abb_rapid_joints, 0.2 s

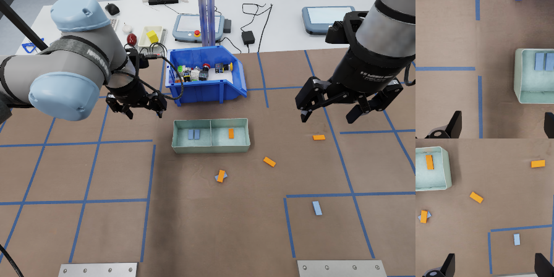R joints 90 -96 95 -84 -91 4, 424 -250 339, -11 0 -99, -9 -100 1, 89. L joints -95 -101 -99 -70 90 -4, 535 195 214, 0 0 -100, -2 -100 0, 89. Camera 226 -14 696, 42 4 -91, -2 -100 -5
T_ROB_R: MoveAbsJ [89.5,-95.7,95.3,-84.1,-91.0,3.7], vmax, fine, tool0;
T_ROB_R: g_MoveTo 89.4;
T_ROB_L: MoveAbsJ [-95.0,-100.6,-99.0,-70.3,90.1,-4.2], vmax, fine, tool0;
T_ROB_L: g_MoveTo 88.6;

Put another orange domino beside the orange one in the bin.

T_ROB_L: MoveAbsJ [-87.3,-93.8,-100.0,-76.1,90.1,3.5], vmax, fine, tool0;
T_ROB_L: g_MoveTo 89.1;
